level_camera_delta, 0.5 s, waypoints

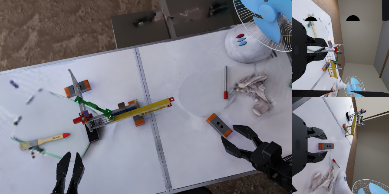R 297 1066 240, -57 50 65, 74 -2 67, 55. L -227 960 141, 7 24 97, 100 2 -8, 21. Camera 1112, 0 94 34, 100 0 0

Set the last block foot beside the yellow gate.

R506503502500500502501 L500500500500500500501
